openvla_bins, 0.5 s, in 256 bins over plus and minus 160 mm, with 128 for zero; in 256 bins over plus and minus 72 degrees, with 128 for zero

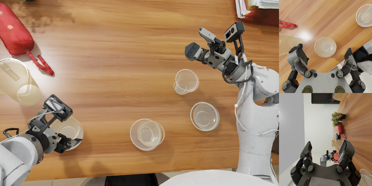R 162 -162 691, -81 -59 2, -19 29 94, 96. L -229 100 691, 22 -22 95, 78 62 -3, 120. Camera 864, 18 -29 -94

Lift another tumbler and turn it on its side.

128 128 128 128 128 128 200 124 138 159 128 128 128 255
